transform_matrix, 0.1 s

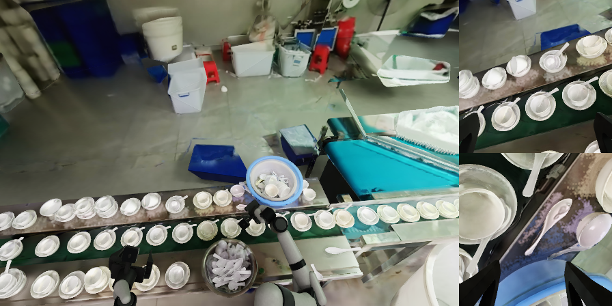R 526 -196 138, 45 16 -88, 67 59 45, 52. L 278 263 371, 92 -1 -39, -13 -95 -29, 89. Camera -40 -66 1169, 70 -3 -71, -7 -100 -3
right matrix: -0.591 0.671 0.448 0.526 0.791 0.591 0.158 -0.196 -0.159 0.448 -0.880 0.138; gripper: 0.052
left matrix: 0.366 -0.132 0.921 0.278 -0.320 -0.947 -0.008 0.263 0.874 -0.292 -0.389 0.371; gripper: 0.089

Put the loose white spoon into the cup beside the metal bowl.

right matrix: -0.542 0.748 0.383 0.558 0.827 0.557 0.083 -0.197 -0.151 0.362 -0.920 0.125; gripper: 0.037
